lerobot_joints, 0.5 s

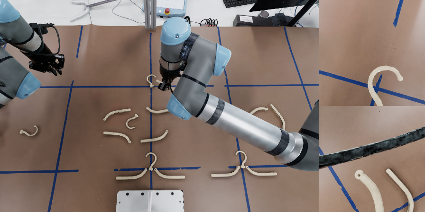R joints 40 -40 86 -99 117 -179, 529 -84 142, 0 0 -100, -85 53 0, 11. L joints -58 -118 -89 -93 -127 -58, 606 387 140, 0 0 -100, 26 -96 0, 17. Camera 190 -22 798, 36 -3 -93, -3 -100 2
{"right_j1.pos": 39.7, "right_j2.pos": -40.2, "right_j3.pos": 85.6, "right_j4.pos": -99.0, "right_j5.pos": 116.5, "right_j6.pos": -179.5, "right_grip.pos": 13, "left_j1.pos": -58.1, "left_j2.pos": -117.6, "left_j3.pos": -88.7, "left_j4.pos": -93.2, "left_j5.pos": -127.5, "left_j6.pos": -58.4, "left_grip.pos": 20}

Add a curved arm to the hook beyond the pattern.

{"right_j1.pos": 38.2, "right_j2.pos": -36.1, "right_j3.pos": 78.1, "right_j4.pos": -95.1, "right_j5.pos": 115.5, "right_j6.pos": -184.5, "right_grip.pos": 0, "left_j1.pos": -56.8, "left_j2.pos": -117.3, "left_j3.pos": -85.5, "left_j4.pos": -97.4, "left_j5.pos": -126.8, "left_j6.pos": -59.8, "left_grip.pos": 0}
